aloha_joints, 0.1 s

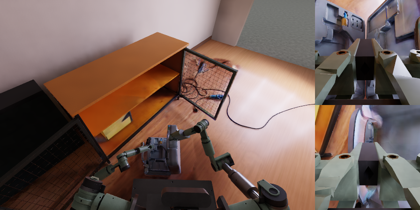R joints 149 -97 -93 -82 30 108 47, 506 4 375, 24 48 -85, -3 -87 -50, 0. L joints 71 76 -54 -117 -18 63 -75, 471 159 298, 53 -57 -63, -2 -74 67, 0. Camera -97 78 1455, 67 3 -74, 3 -100 -1
[1.235, 1.328, -0.938, -2.049, -0.313, 1.105, -1.317, 0.00, 2.595, -1.693, -1.617, -1.434, 0.530, 1.878, 0.812, 0.00]

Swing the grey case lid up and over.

[1.249, 1.332, -0.946, -2.051, -0.306, 1.086, -1.318, 0.00, 2.595, -1.689, -1.615, -1.434, 0.529, 1.879, 0.812, 0.00]
